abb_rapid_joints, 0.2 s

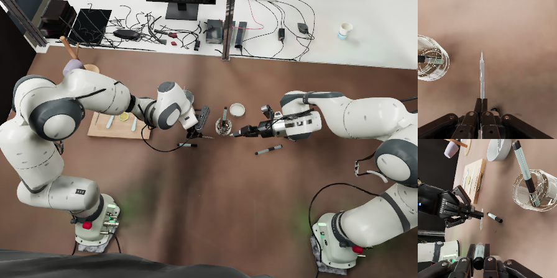R joints 26 11 11 -139 106 132 -72, 363 -71 166, -2 89 -45, 23 -43 -87, 14. L joints -2 20 -43 -133 -14 157 76, 374 102 101, -9 -36 -93, -97 25 0, 3. Camera -146 23 1168, 43 3 -90, 8 -100 1
T_ROB_R: MoveAbsJ [26.1,11.0,11.0,-139.1,106.4,132.4,-72.1], vmax, fine, tool0;
T_ROB_R: g_MoveTo 14.0;
T_ROB_L: MoveAbsJ [-2.2,19.6,-42.8,-133.4,-14.3,157.2,75.8], vmax, fine, tool0;
T_ROB_L: g_MoveTo 3.1;

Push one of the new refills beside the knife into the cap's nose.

T_ROB_R: g_MoveTo 0.0;
T_ROB_L: MoveAbsJ [-4.8,20.3,-42.8,-133.3,-15.8,160.6,71.1], vmax, fine, tool0;
T_ROB_L: g_MoveTo 0.3;
